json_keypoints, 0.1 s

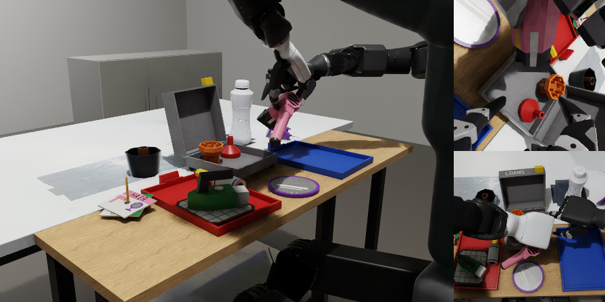R 452 -43 154, 10 65 -75, 51 61 60, 54, tips 21 60 204, 18 131 202, 3 69 135, -20 76 137, -43 84 138. L 384 7 172, 13 2 -99, -9 -100 -3, 41, tips 6 82 186, 9 144 182, 20 97 133, 42 104 129, 65 111 125. Camera -164 746 349, 67 -68 -29, -72 -70 0
{"right": {"points": [440.2, -121.6, 244.5, 433.3, -65.8, 132.2, 471.1, -20.6, 176.5], "thumb": [21.3, 60.1, 204.3], "index": [17.9, 131.3, 202.2], "middle": [3.3, 68.6, 134.6], "ring": [-20.2, 76.2, 136.6], "little": [-43.2, 84.0, 137.8]}, "left": {"points": [368.8, 4.4, 290.5, 381.6, -23.7, 170.6, 387.0, 37.1, 172.5], "thumb": [5.6, 82.1, 185.7], "index": [9.5, 144.0, 181.6], "middle": [19.6, 96.9, 132.6], "ring": [41.9, 103.9, 129.1], "little": [64.7, 110.6, 125.2]}}

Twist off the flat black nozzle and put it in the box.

{"right": {"points": [434.6, -107.6, 237.0, 426.1, -52.9, 123.2, 466.9, -4.2, 171.7], "thumb": [21.2, 60.6, 204.3], "index": [17.8, 130.8, 202.3], "little": [-43.2, 84.1, 137.7]}, "left": {"points": [368.9, 4.3, 290.5, 383.4, -3.3, 171.2, 385.2, 16.7, 171.8], "thumb": [5.6, 81.7, 185.7], "index": [9.5, 143.8, 181.6], "little": [64.7, 110.6, 125.1]}}
